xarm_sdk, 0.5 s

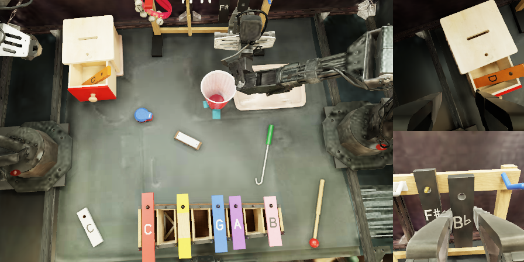R 309 -137 198, 100 -6 2, -6 -100 1, 27. L 216 390 236, 41 -15 -90, -34 -94 0, 42. Camera -201 6 854, 28 0 -96, -6 -100 -1
right.set_servo_cartesian([308.7, -137.2, 197.7, 25.1, -88.9, 151.4])
right.set_gripper_position(378)
left.set_servo_cartesian([215.7, 390.2, 236.0, 179.8, -25.6, -19.8])
left.set_gripper_position(593)

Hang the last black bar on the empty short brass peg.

right.set_servo_cartesian([317.1, -139.0, 197.7, 80.1, -89.4, 96.4])
right.set_gripper_position(0)
left.set_servo_cartesian([215.8, 390.3, 236.3, 179.8, -25.7, -19.7])
left.set_gripper_position(611)
